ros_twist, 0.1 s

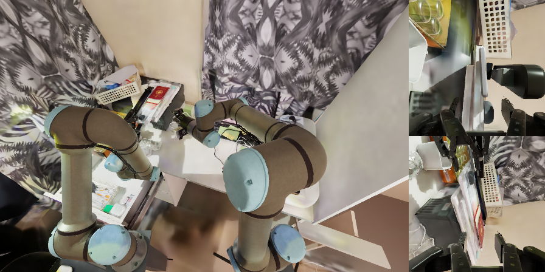R 583 139 257, 74 62 -26, 20 17 96, 42. L 616 361 178, 99 -12 -7, 7 5 100, 60. Camera -100 -9 919, 63 -1 -77, -1 -100 1

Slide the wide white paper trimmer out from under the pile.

right_twist: {linear: {x: 0.000, y: 0.000, z: 0.000}, angular: {x: 0.00, y: 0.00, z: 0.00}}
right_gripper: {position: 0.042}
left_twist: {linear: {x: 0.083, y: -0.038, z: 0.007}, angular: {x: 0.01, y: 0.05, z: -0.01}}
left_gripper: {position: 0.060}
